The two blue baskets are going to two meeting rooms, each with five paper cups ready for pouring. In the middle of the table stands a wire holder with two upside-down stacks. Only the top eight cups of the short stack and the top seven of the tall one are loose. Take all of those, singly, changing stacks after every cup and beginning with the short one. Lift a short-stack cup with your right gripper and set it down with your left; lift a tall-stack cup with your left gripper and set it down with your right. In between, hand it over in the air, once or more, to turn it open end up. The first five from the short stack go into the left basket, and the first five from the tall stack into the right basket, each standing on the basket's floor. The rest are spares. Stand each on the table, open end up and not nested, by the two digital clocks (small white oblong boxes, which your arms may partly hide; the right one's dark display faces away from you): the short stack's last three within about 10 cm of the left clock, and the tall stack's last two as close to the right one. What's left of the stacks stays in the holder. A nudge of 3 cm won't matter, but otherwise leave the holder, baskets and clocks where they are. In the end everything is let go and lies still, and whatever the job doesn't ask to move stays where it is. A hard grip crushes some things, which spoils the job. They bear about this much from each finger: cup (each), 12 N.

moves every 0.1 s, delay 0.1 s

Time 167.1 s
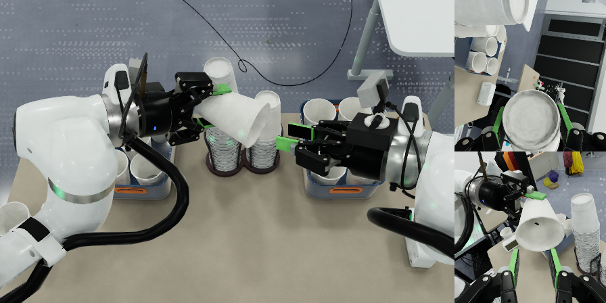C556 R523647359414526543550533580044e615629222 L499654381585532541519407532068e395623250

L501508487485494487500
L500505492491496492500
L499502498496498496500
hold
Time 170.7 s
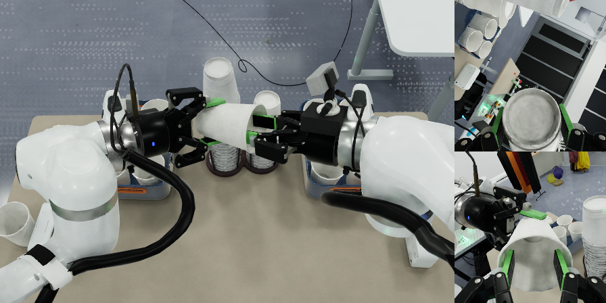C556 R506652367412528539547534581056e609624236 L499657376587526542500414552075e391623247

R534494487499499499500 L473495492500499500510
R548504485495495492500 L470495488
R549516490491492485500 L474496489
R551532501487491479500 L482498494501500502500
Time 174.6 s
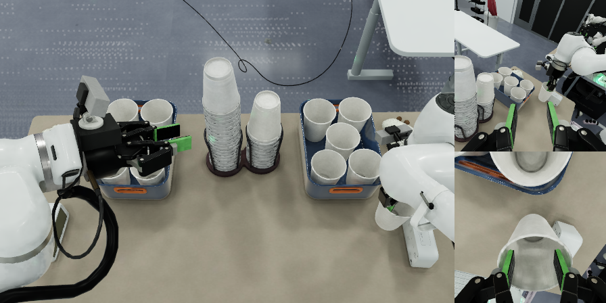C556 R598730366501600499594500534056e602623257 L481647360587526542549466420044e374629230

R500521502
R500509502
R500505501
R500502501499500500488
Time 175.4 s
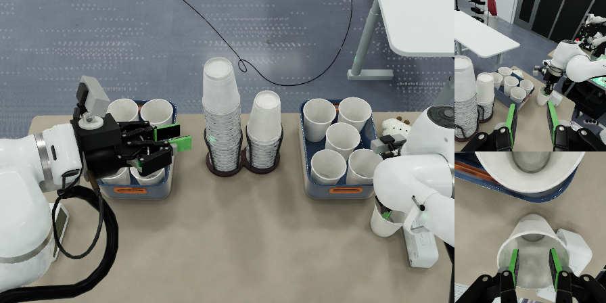C556 R597737367501600498594500534044e602623261 L481647360587526542549466420044e374629230

hold
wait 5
R498479501501499501500
R496457503
R481450512506495506500
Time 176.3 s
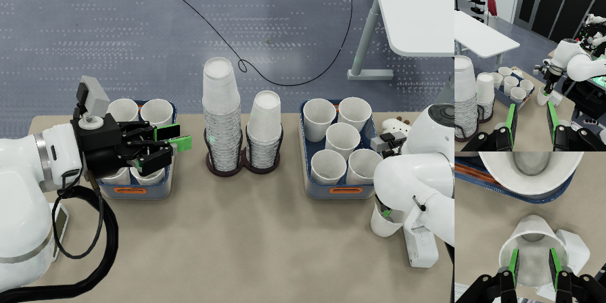C556 R597736368501600499594499534044e602623260 L481647360587526542549466420044e374629230

R468462521510491509500
R455478532515489513540
R451479536517488514540
R448477538519487516540
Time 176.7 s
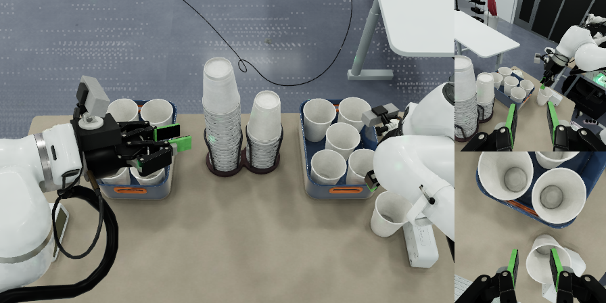C556 R582717378486598516588505547051e603622254 L481647360587526542549466420044e374629230

R449479537518487516533
R449479539518486516523
R448478540518486515513
R448477539518487515500
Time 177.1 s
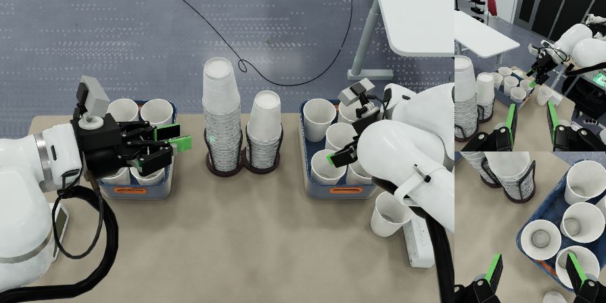C556 R560707393460584536575508565088e602623258 L481647360587526542549466420044e374629230

R448477539519487516500
R450477538518487516500
R452478538518487515500
R464483529513490511500
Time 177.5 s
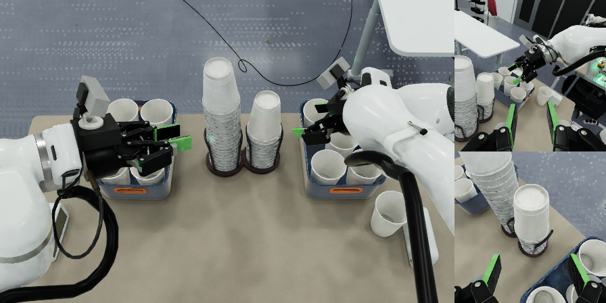C556 R541698406438565545562505578089e599624267 L481647360587526542549466420044e374629230

R476488520509494508500
R490495508504497503500
R496497503
hold
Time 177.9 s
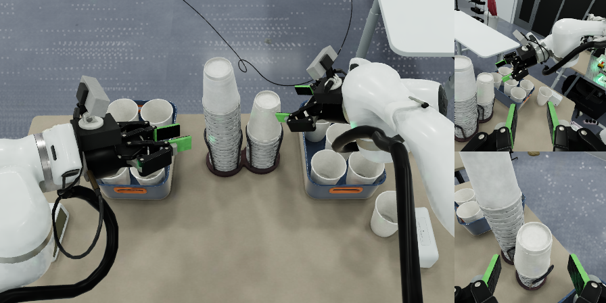C556 R530693415427550546553500585089e596626276 L481647360587526542549466420044e374629230

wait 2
R489508507
R478515514
R471521520
R473519521
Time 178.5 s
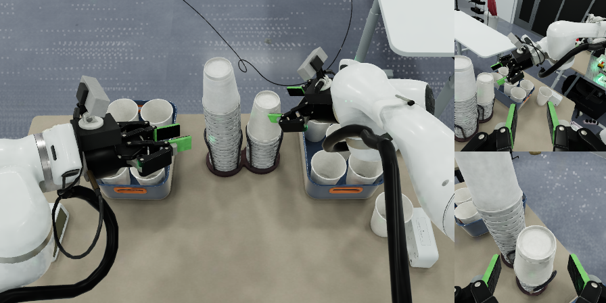C556 R524697417427551545553501585089e594628280 L481647360587526542549466420044e374629230

R483511514501501501478
R491506508501501501479
R497506502501500501481
R499508501500500500492
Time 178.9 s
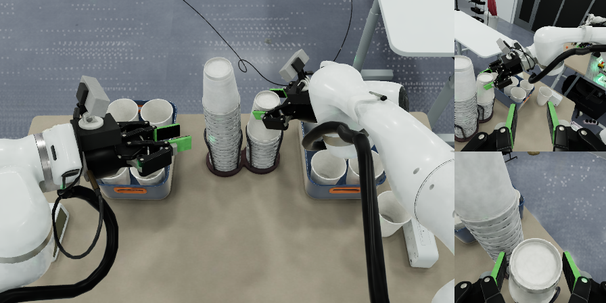C556 R518702422427550546553500585072e590631287 L481647360587526542549466420044e374629230

R500512501
R500514501
R500509500
R500509500
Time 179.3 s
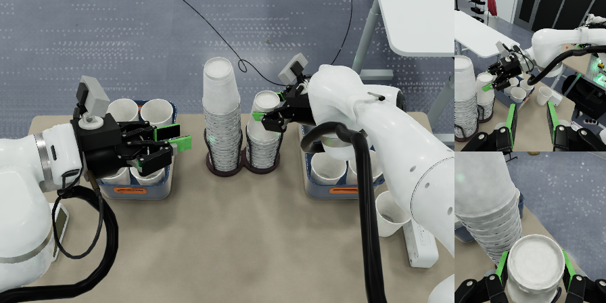C556 R518705422427550546553500585068e589632288 L481647360587526542549466420044e374629230

R501496499
R501483500
R500460500
R500444499
